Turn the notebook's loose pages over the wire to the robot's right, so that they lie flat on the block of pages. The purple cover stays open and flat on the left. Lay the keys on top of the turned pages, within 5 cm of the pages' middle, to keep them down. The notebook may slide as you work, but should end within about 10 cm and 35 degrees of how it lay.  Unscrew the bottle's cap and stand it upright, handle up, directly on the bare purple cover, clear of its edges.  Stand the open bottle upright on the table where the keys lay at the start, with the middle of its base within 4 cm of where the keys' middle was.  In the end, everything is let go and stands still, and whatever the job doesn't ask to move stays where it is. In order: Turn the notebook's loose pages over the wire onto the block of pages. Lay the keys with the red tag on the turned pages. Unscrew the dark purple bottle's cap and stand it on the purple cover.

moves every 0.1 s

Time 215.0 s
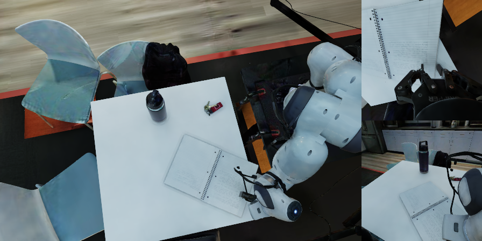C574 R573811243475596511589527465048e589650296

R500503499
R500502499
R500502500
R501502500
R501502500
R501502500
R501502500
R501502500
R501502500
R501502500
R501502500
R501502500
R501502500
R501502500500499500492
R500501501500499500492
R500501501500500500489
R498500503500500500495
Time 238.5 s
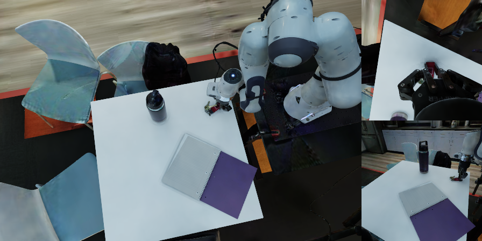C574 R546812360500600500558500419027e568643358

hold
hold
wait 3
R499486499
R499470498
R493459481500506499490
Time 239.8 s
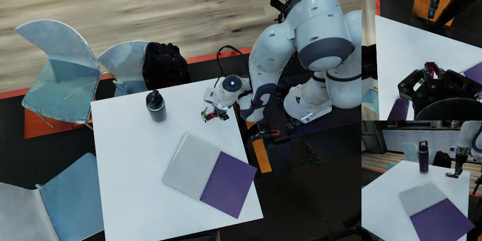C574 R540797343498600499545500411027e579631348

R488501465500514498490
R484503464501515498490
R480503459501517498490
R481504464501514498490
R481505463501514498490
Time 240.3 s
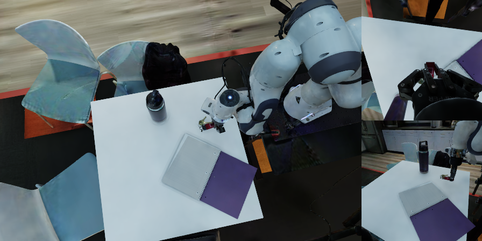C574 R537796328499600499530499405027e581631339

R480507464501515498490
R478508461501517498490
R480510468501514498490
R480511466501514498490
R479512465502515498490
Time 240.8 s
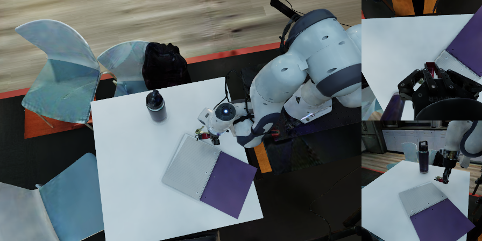C574 R532795314499600498515498401027e582631331

R477512461502517498490
R479512466502514498490
R479512464502514498490
R478512464502515498490
R476512461502516498490
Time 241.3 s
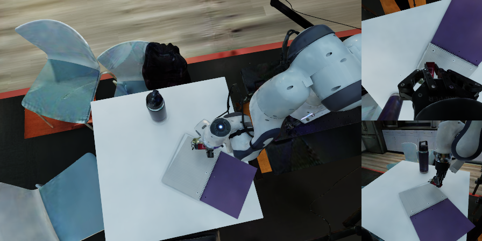C574 R527795299499600498498498400027e583634322

R479512467502514498490
R478513465502514499490
R478514464502515499490
R476514460502517499490
R479514468503514498490
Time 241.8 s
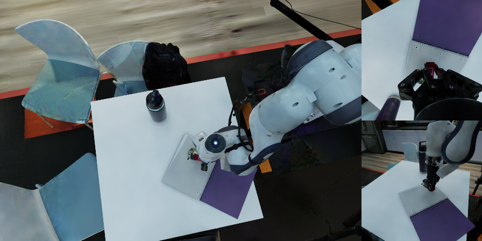C574 R522794284499600497482497402027e584638314

R479519469503514498490
R479523472503514498490
R479526475503514499490
R482530482503510499490
R485532488503506499490
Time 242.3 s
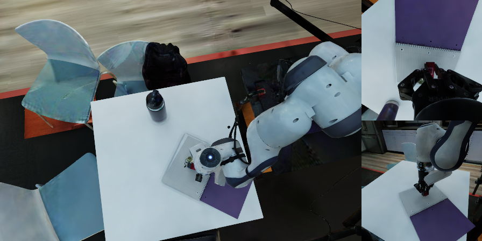C574 R519798274499600497470497405027e584643308

R488532494503504499490
R489527498503503499490
R490524499502503499490
R491522499502503499490
R492522499502503499490
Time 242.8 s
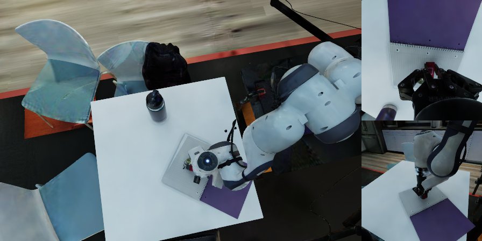C574 R517803273500600498469498405027e582648305

R493520500502502500490
R493520500
R493520500
R493519499
R493517499
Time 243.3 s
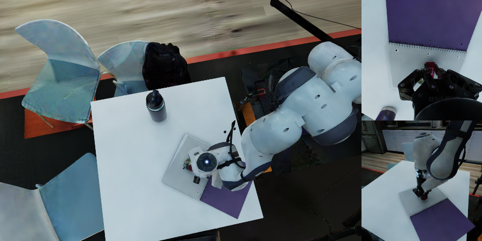C574 R518806273500600499469499405027e581650304

R493516499
R492514500
R492513500501503500514
R493512500501502500511
R494509501501501500523
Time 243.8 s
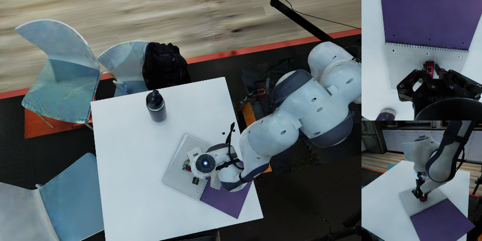C574 R517808272500600499467500406036e580652303

R496504502501501500516
R497501503501500500511
R499498502500500500506
R501497502
R502497501
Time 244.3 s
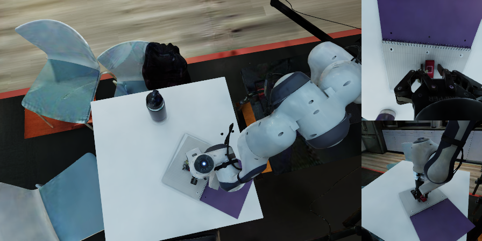C574 R515810272500600500466500406050e579654303

R502497501
R502497501
R502497501
R502497501
R503497501
R503497500
R503497500
R503498500
R503498501
R503499502
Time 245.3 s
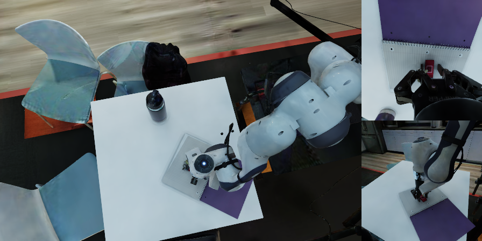C574 R515809272500600500467500406050e579654303

R502499501
R502500501
hold
hold
hold
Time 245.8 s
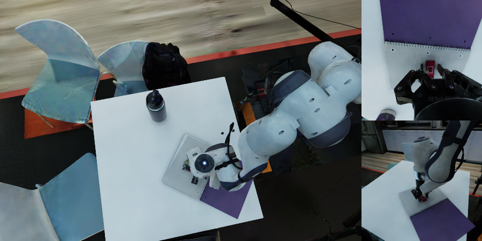C574 R516809273500600500466500406050e579652304

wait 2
R499483500
R498465501
R492448511500507500500
R488437522501514499500
R484434534501521499500
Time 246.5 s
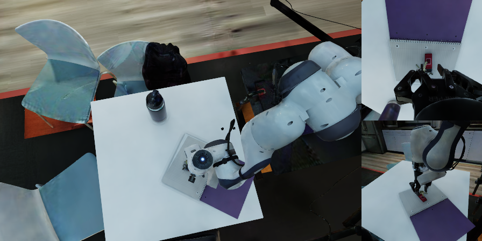C574 R512796275500600499460499408050e582645308

R482436540501525499500
R482439541501527499500
R481442541501528499500
R481443539501528499500
R480444537501528499500
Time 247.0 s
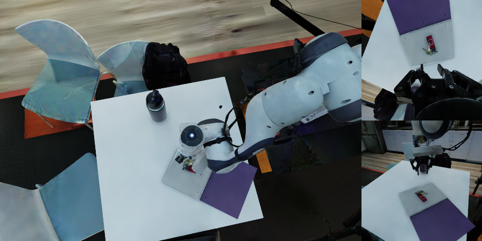C574 R502774292500600499432499427050e588633317

R479444536501528500500
R478444535501528500500
R476443535501528500500
R473443534501528500500
R470446534501529500505
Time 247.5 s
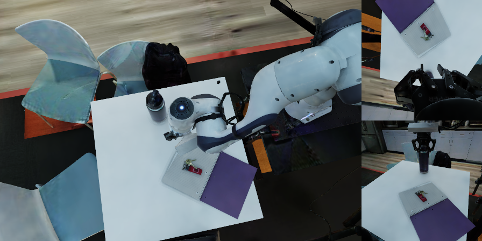C574 R493754308500600499411500455051e593625326

R468449535501529500505
R467459533501526500500
R467467532501524500500
R470476527501520499500
R469482527501520499500
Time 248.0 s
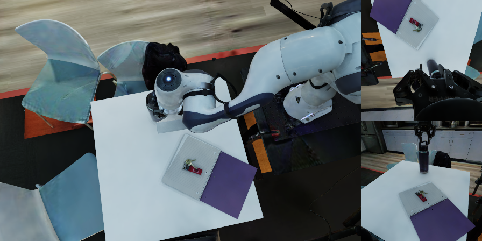C574 R485740322500600499402500483056e594623330

R467486528501521500500
R468491523501519500500
R465496524501519500500
R464500523500519500500
R463501521500518500500
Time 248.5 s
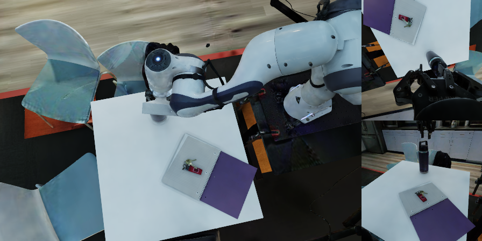C574 R477736336500600500400500509056e590625332

R469503512500513500500
R471503508500511500500
R473503505500510500500
R474503504499510500500
R475503504499509500500
